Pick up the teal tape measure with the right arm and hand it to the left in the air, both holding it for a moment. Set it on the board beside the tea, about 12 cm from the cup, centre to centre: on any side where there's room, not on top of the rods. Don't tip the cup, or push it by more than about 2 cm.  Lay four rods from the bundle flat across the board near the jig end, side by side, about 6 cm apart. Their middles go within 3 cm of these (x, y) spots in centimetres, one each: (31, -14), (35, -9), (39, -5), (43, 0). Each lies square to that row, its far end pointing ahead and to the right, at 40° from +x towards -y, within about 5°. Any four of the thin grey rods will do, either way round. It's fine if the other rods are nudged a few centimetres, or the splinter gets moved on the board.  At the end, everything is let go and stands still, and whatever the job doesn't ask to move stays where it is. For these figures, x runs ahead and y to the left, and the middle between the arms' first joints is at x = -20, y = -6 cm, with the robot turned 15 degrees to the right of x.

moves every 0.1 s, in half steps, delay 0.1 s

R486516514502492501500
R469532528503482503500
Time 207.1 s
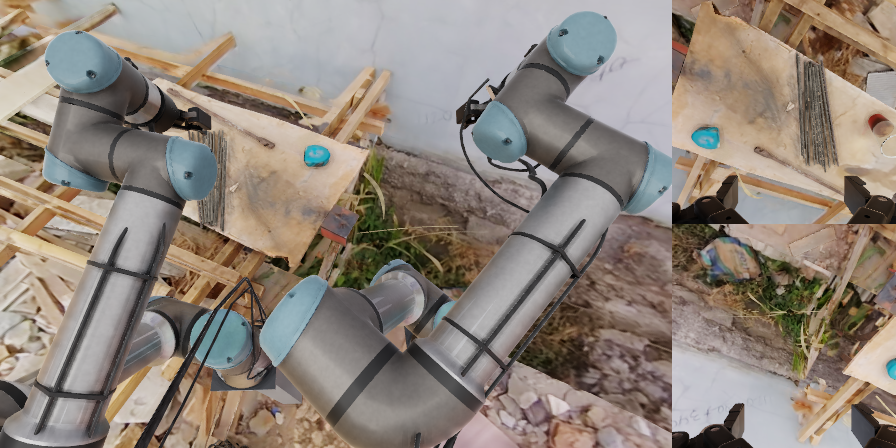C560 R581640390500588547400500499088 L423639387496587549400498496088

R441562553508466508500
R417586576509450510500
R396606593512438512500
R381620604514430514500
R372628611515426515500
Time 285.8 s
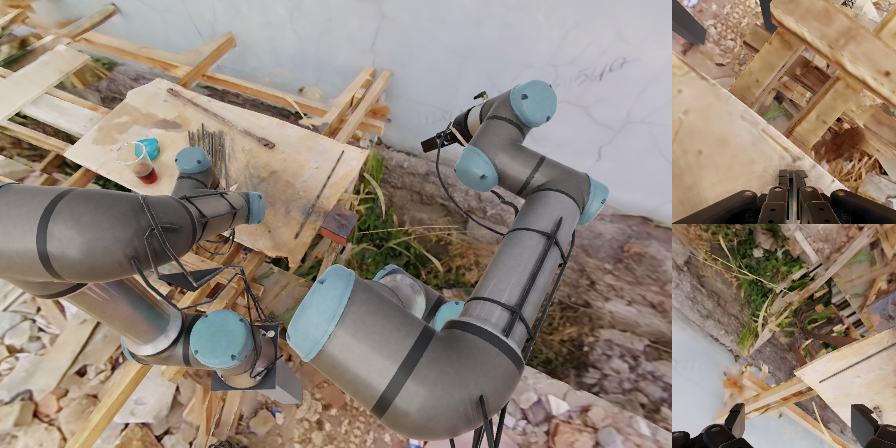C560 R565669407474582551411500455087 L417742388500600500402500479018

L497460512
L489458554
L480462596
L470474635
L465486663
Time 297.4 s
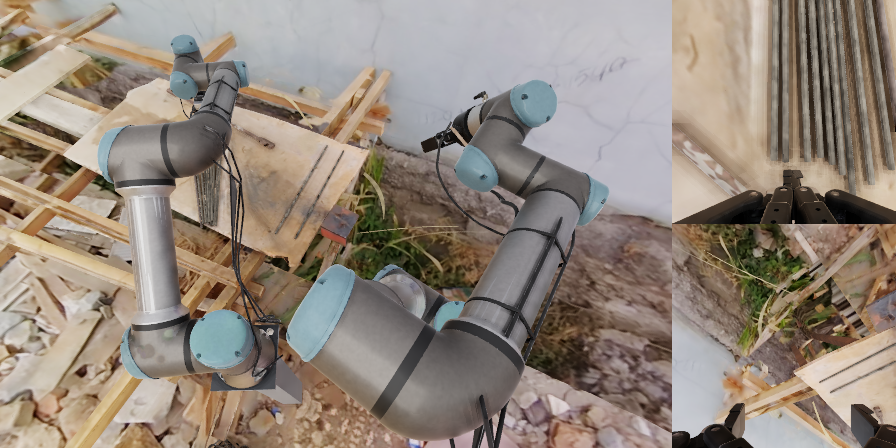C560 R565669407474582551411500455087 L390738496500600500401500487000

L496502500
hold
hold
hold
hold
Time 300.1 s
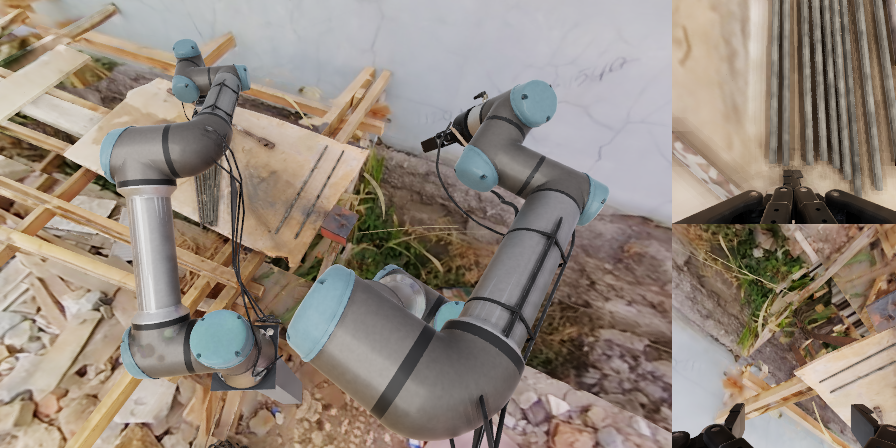C560 R565669407474582551411500455087 L390742496500600500401500486000

L500510500
L500510500
L500500500
hold
L500498500
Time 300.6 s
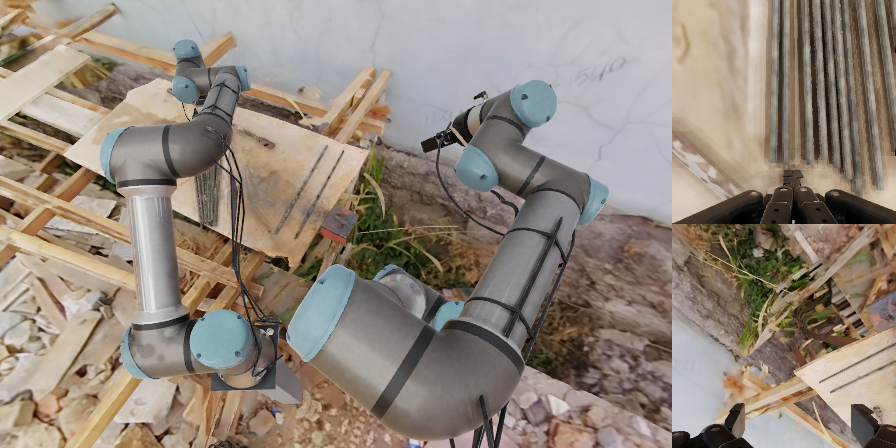C560 R565669407474582551411500455087 L390742496500600500401500486000

L501496498
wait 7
L502496501
L502494501
L505496489
L505498478
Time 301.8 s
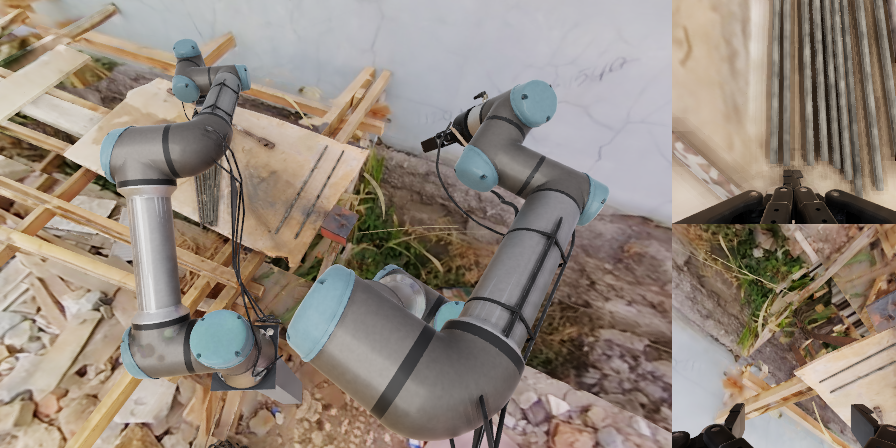C560 R565669407474582551411500455087 L390741496500600500401500486000

L506500466
L506502459
L508502456
L506504455
L506504466
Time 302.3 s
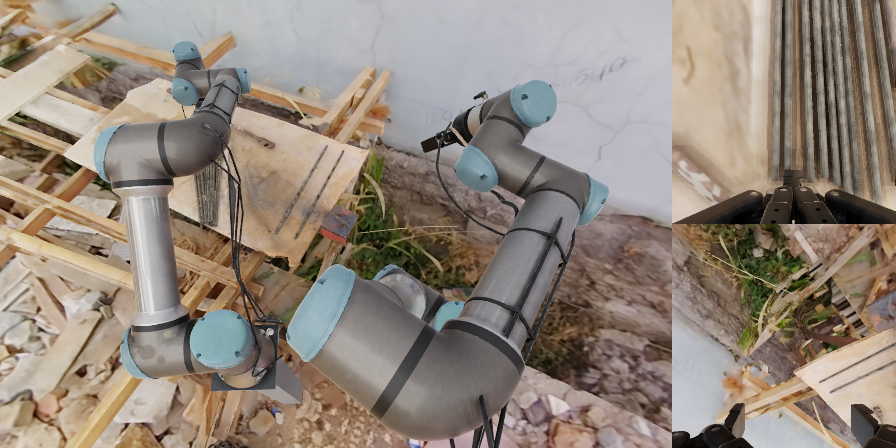C560 R565669407474582551411500455087 L391741491500600500401500486000

L504504476
L505494489500502500515
L507484499500502500515
L517484505500502500515
L527484509500504500515
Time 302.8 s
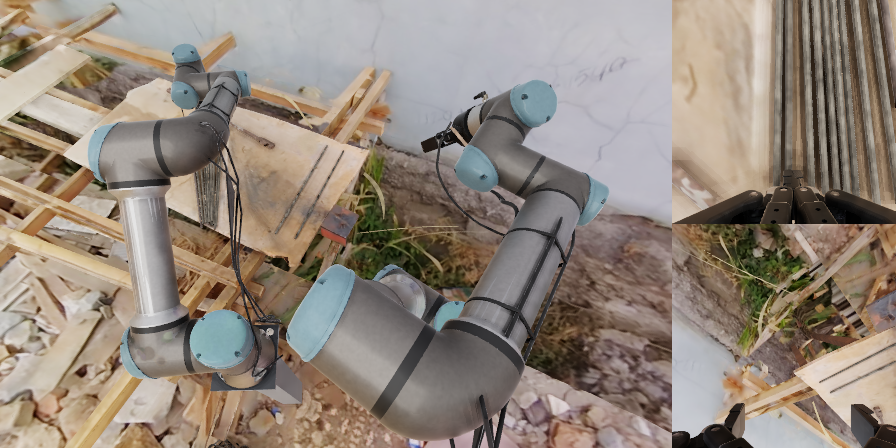C560 R565669407474582551411500455087 L392740488500600500401500487007

L523490507500504500508
L517494505
L510498502
L506500502
hold
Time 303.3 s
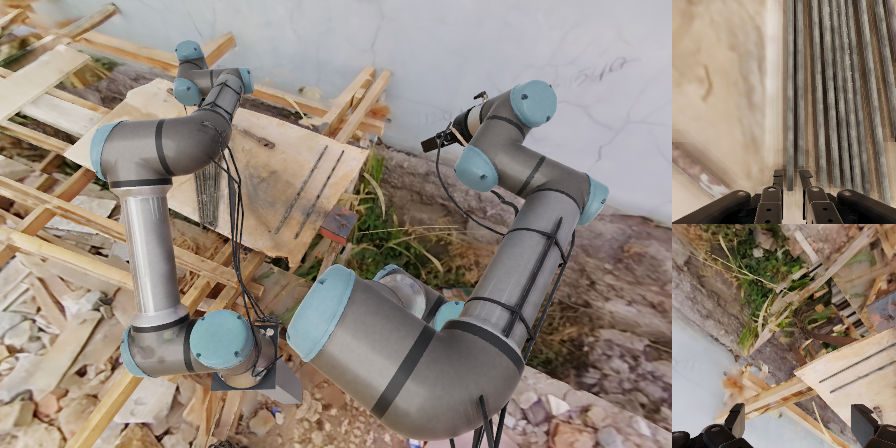C560 R565669407474582551411500455087 L395738489500600500401500488015

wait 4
L497510503
L496516509
L494522508
L495524507
L497518503
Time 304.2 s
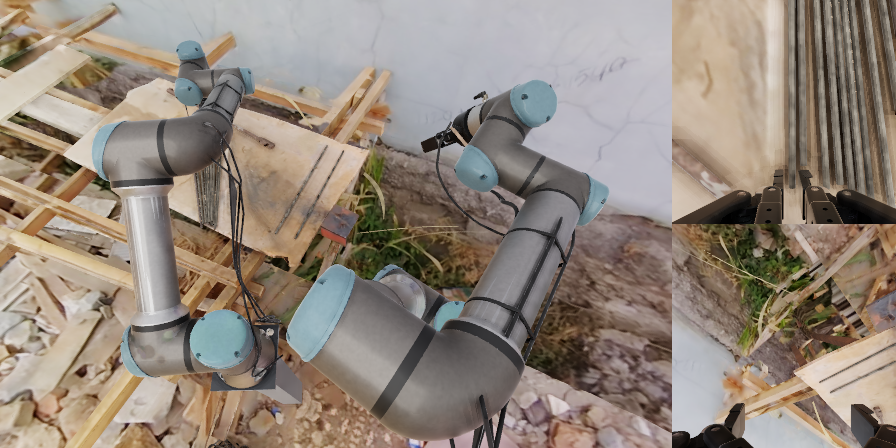C560 R565669407474582551411500455087 L395740490500600500401500489015

L497512501
L497508501
L498504499
L498504499500500500485
L498502499500500500485
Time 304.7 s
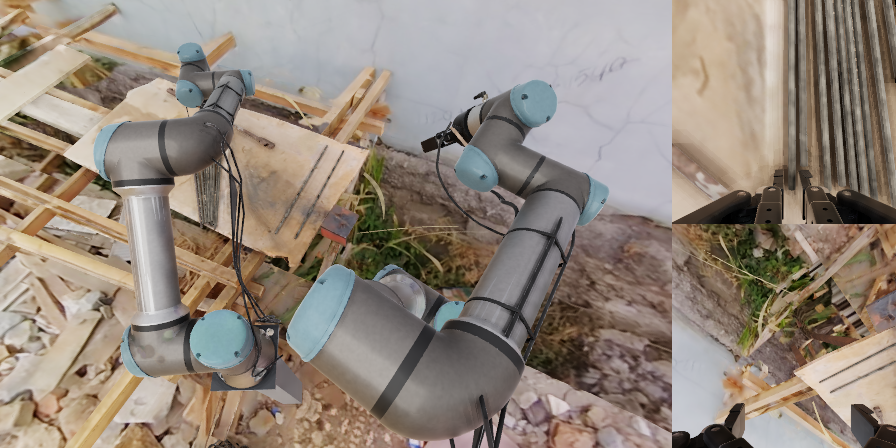C560 R565669407474582551411500455087 L395741491500600500401500489015

L498502499500500500485
hold
L500500500500500500492
L500500500500500500495
L510500498500502500495
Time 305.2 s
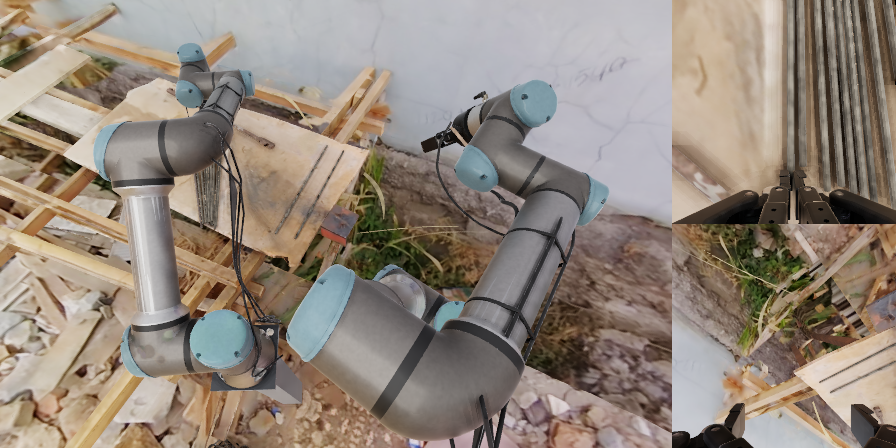C560 R565669407474582551411500455087 L394741490500600500401500489006

L520500498500504500495
L529500493500506500495
L538500487500508500495
L500500500500500500494
L500500500
L495498502
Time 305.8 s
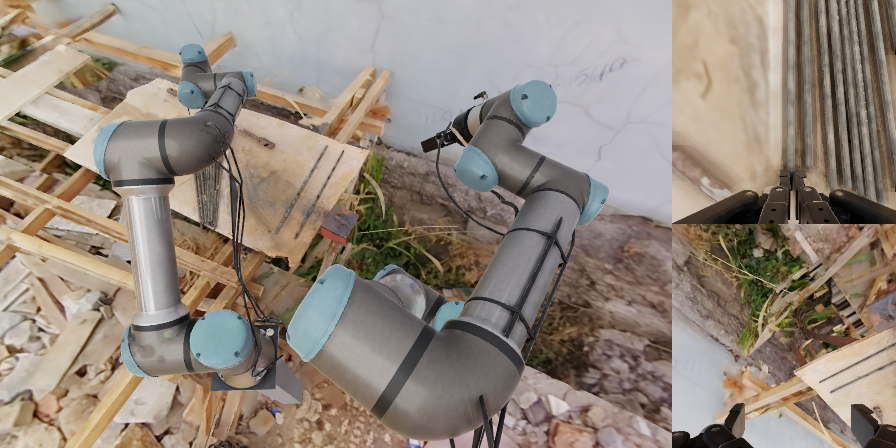C560 R565669407474582551411500455087 L396741490500600501400500490006

L486498507
L486498507
L489498506
L492498503
L497498503
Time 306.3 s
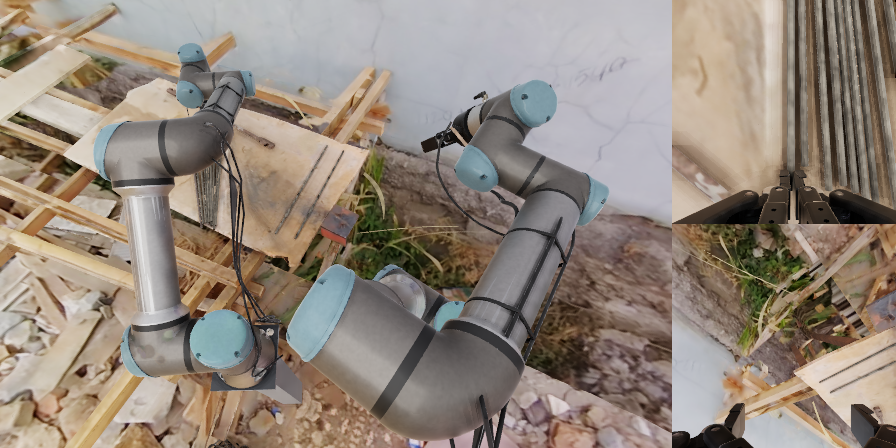C560 R565669407474582551411500455087 L394741491500600501401500489006

hold
hold
L508498497500502500514
L516500494500502500510
L516500494500502500510
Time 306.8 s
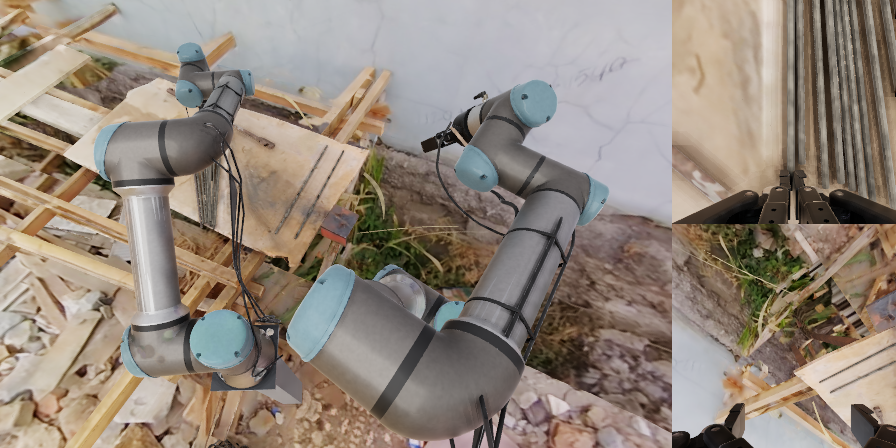C560 R565669407474582551411500455087 L394741491500600501401500489006

L514498493500502500510
L505498498500500500492
L495496502500498500482
L495496502500496500485
L495496502500496500485
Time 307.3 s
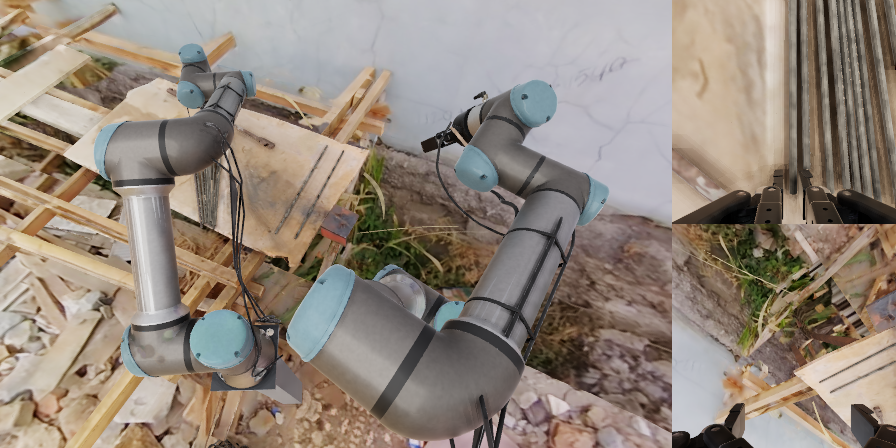C560 R565669407474582551411500455087 L395741490499600500401500490009

L496500500498498499491
L498500499498498499495
L510500498500502500495
L520500498500506500495
L531500493500508500495
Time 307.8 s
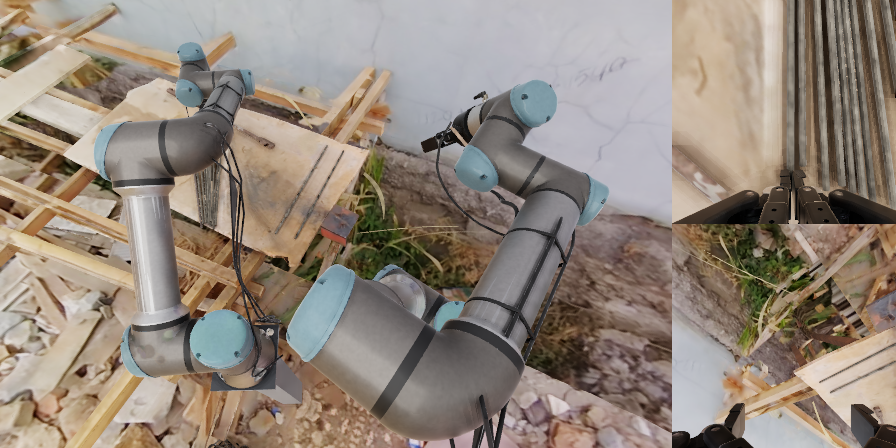C560 R565669407474582551411500455087 L394741490499600500401499489005

L538500487500510500495
L541500485500510500495
L500500500500500500495
L500500500
L494498504
